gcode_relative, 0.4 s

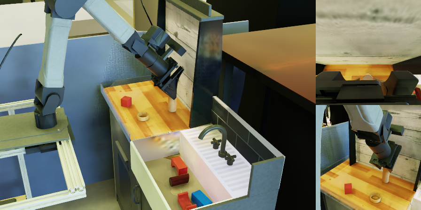R 423 63 158, 69 0 -72, 0 -100 1, 46. Camera -40 -1031 761, 31 82 -48, 93 -36 0

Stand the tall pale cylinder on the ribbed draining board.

G91 G1 X0.2 Y0.0 Z4.6 A0.2 B-0.5 C0.0 S0.0
